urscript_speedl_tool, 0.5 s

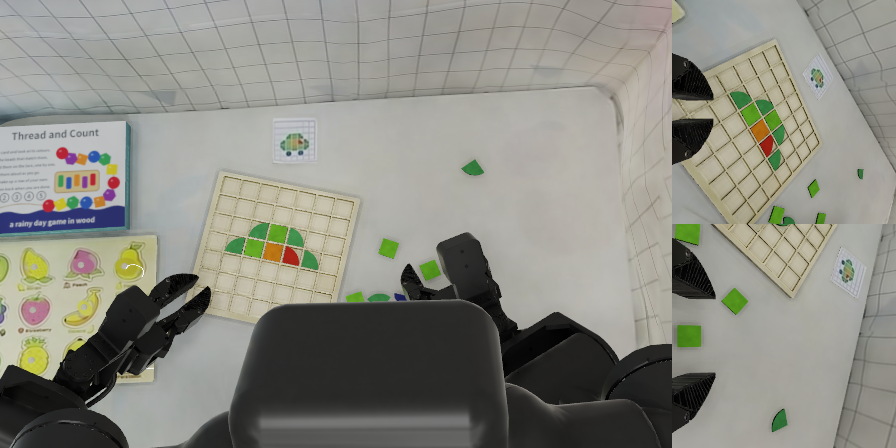R 142 1194 142, -21 82 53, 93 0 37, 66. L -201 1188 103, 50 69 53, 72 1 -69, 17. Camera 1264, 0 99 17, 100 0 0

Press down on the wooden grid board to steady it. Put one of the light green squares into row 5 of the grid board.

speedl(in_tool([-0.001, -0.001, 0.000, 0.01, -0.01, 0.00]), a=5) # right
rq_move(97) # right
speedl(in_tool([-0.017, 0.002, 0.016, -0.13, -0.03, 0.10]), a=5) # left
rq_move(255) # left
